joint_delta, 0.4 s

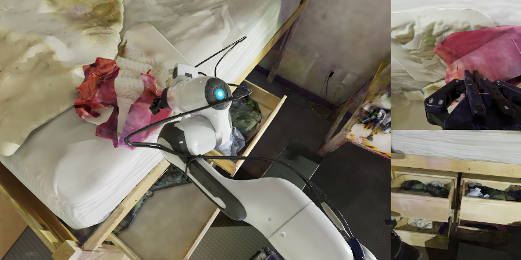R joints -6 23 5 -74 12 141 -21, 838 -2 118, 67 14 -73, -19 98 0, 9. Camera 392 156 737, 40 -28 -88, -57 -82 0

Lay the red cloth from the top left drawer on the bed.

R500503500504500498500530
